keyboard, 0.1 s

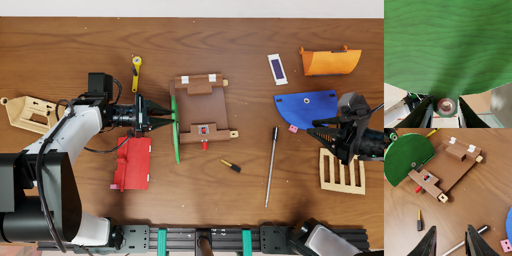R 279 554 186, -70 54 46, 65 21 73, 23. L -59 629 245, 97 24 8, -8 -1 100, 20. Camera 786, 0 95 32, 100 0 0

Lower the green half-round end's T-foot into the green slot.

R> x1 L> x12
